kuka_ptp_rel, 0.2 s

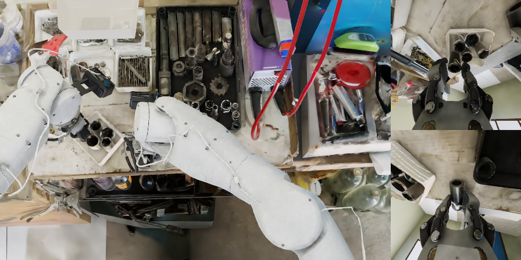R joints 5 -107 -26 -37 55 43 52, 470 141 20, 1 24 -97, -1 -97 -24, 27. L joints -22 -56 37 -66 -16 -21 -66, 518 287 73, 1 -1 -100, -71 -71 0, 29. Camera 191 27 1166, 28 -1 -96, -4 -100 0

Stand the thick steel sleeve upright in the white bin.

R: PTP_REL {A1 -0.18, A2 -0.15, A3 -0.07, A4 0.82, A5 0.02, A6 -0.46, A7 0.71}
R: GRIP(14.9)
L: PTP_REL {A1 0.79, A2 -0.17, A3 0.18, A4 0.11, A5 0.45, A6 0.20, A7 0.90}
L: GRIP(15.4)
